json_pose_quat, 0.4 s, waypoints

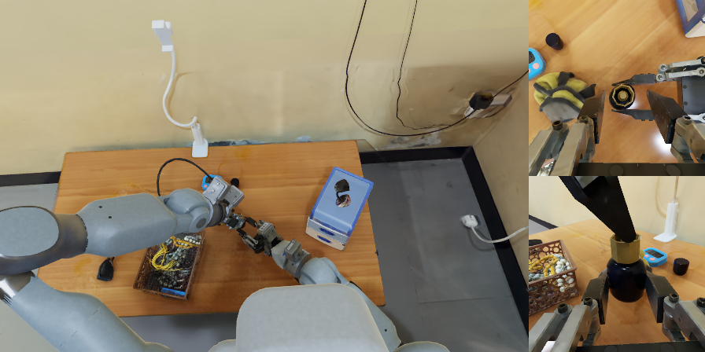R 477 102 103, 68 71 -21, 72 -69 -1, 35. L 472 99 162, 34 -33 -88, -70 -71 0, 44. Camera -9 46 1216, 50 -3 -87, -7 -100 -1
{"right": {"position": [0.477, 0.102, 0.103], "rotation": [0.248, -0.717, -0.303, -0.577], "gripper": 0.035}, "left": {"position": [0.472, 0.099, 0.162], "rotation": [0.093, 0.898, -0.366, 0.226], "gripper": 0.044}}

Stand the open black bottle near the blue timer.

{"right": {"gripper": 0.000}, "left": {"position": [0.474, 0.099, 0.142], "rotation": [0.092, 0.898, -0.366, 0.226]}}
